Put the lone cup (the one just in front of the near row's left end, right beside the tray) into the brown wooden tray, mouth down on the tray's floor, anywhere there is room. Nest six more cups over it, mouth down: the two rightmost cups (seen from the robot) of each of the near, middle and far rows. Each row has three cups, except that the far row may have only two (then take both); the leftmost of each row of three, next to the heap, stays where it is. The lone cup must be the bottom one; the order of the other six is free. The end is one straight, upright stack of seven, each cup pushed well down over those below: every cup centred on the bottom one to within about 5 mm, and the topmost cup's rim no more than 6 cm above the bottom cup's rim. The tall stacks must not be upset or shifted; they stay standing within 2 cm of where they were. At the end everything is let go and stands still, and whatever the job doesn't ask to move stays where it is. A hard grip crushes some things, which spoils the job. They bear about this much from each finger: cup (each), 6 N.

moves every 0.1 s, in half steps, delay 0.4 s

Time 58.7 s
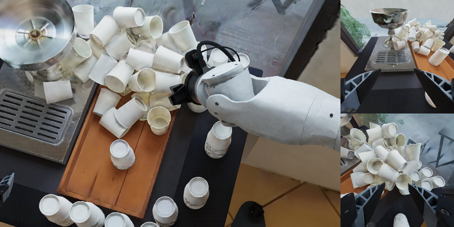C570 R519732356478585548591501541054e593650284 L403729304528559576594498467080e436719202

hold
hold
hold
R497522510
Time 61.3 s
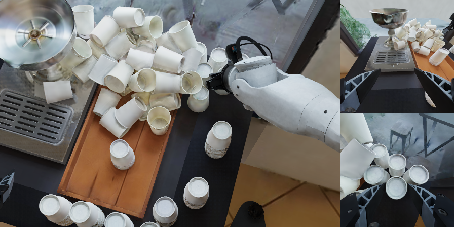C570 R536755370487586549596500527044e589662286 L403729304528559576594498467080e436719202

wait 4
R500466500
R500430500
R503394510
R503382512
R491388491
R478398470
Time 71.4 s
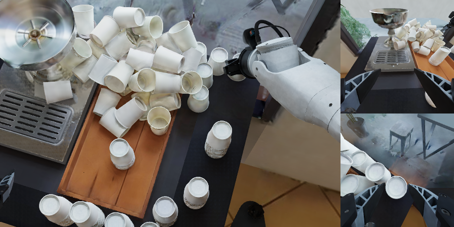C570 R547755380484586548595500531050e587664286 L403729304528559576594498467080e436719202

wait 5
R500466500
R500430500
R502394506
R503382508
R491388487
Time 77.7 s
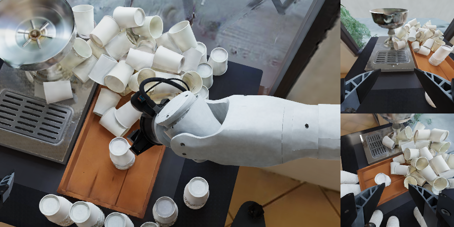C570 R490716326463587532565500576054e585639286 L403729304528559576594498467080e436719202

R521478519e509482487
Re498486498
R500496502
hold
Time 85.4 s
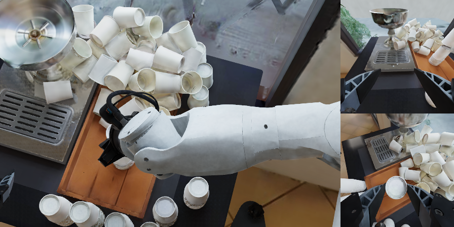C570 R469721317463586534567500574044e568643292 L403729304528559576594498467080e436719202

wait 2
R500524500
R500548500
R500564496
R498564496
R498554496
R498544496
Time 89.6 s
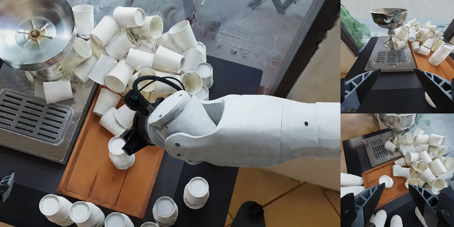C570 R482714322462587533567501575055e580638288 L403729304528559576594498467080e436719202

done
